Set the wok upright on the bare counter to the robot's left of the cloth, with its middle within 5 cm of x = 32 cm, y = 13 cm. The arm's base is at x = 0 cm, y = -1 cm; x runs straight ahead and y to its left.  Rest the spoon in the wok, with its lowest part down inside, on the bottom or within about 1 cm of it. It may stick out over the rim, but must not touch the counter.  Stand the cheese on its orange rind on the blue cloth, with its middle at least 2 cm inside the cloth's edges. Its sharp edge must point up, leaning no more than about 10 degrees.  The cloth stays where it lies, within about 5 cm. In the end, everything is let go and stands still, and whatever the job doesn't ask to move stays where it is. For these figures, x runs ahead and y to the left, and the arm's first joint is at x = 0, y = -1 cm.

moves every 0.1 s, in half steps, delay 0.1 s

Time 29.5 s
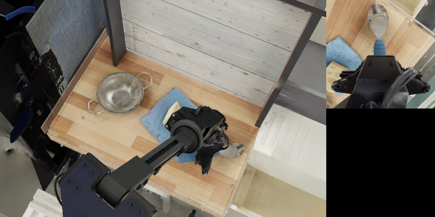C567 R518703313498600498487502599022

R506492504
R504492502
R504492502
R504494502
R504494502
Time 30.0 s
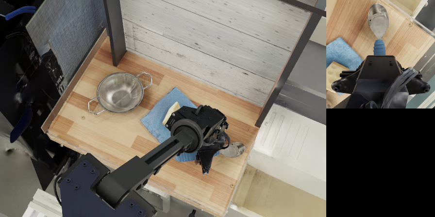C567 R518702313498600498487501599022

hold
hold
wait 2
R494484506502498496490
R487470511502496494490
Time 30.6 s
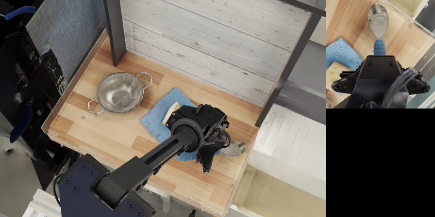C567 R518701313499600499487501599022

R464456534503494486490
R445452555505492482490
R422468576507486480490
R412488584505486478490
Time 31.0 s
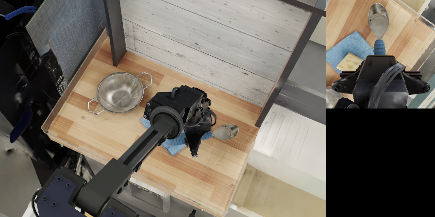C567 R512693320509600500487501599022

R406512588503482478490
R406528588503482478490
R410546576499484482490
R416550572501484482490
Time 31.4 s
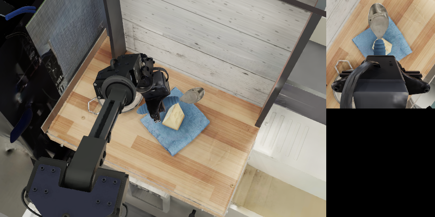C567 R497694336527596504483501598022

R433548555501486486490
R446546539498488490490
R469542523500492494490
R484544507
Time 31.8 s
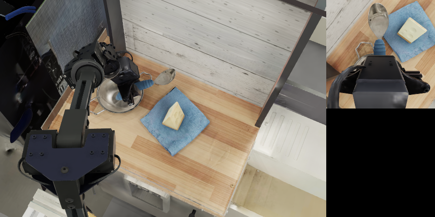C567 R486701346536593507477501597022

R494536500
R496530496
R496522496496498502514
R496516494496498502511
